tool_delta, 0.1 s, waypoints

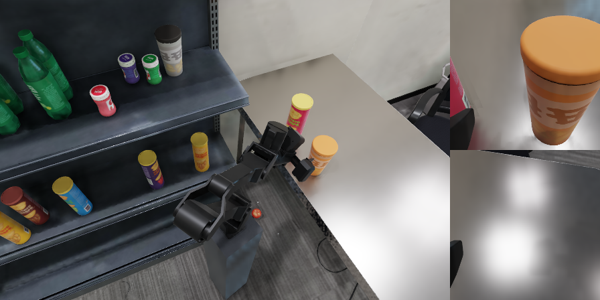R 607 592 132, 59 67 45, 60 0 -80, 86. L 245 746 523, 77 44 46, 52 -1 -85, 86. Camera 1139, 0 82 57, 100 0 0

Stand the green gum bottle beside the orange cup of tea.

R500500499500500500500 L527479478508495495501
